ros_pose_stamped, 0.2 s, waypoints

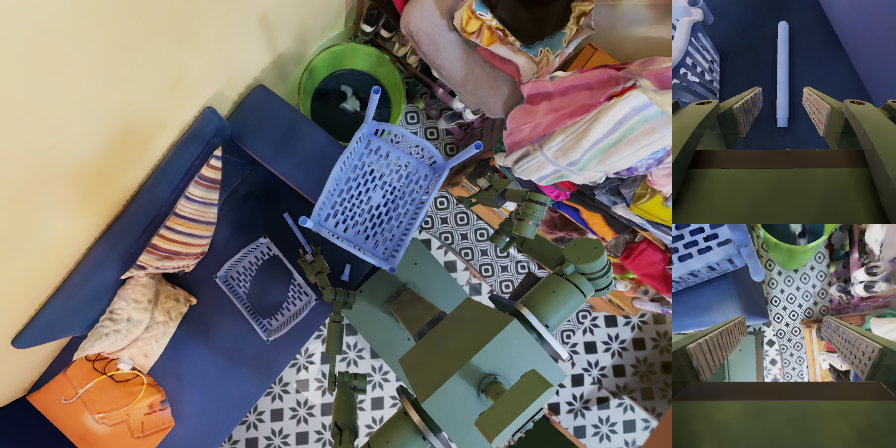R 312 -441 402, 27 -1 -96, 1 -100 2, 85. L 553 174 83, 57 -8 -82, -13 -99 0, 51. Camera 502 40 1640, 3 -3 -100, -66 -75 0
right_pose: {position: {x: 0.3115, y: -0.4407, z: 0.4021}, orientation: {x: 0.991, y: 0.007, z: 0.137, w: 0.007}}
right_gripper: {position: 0.0852}
left_pose: {position: {x: 0.5527, y: 0.1743, z: 0.0830}, orientation: {x: 0.952, y: -0.062, z: 0.299, w: 0.021}}
left_gripper: {position: 0.0508}

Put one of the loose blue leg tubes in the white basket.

left_pose: {position: {x: 0.5648, y: 0.1737, z: 0.0481}, orientation: {x: 0.952, y: -0.062, z: 0.299, w: 0.019}}
left_gripper: {position: 0.0509}
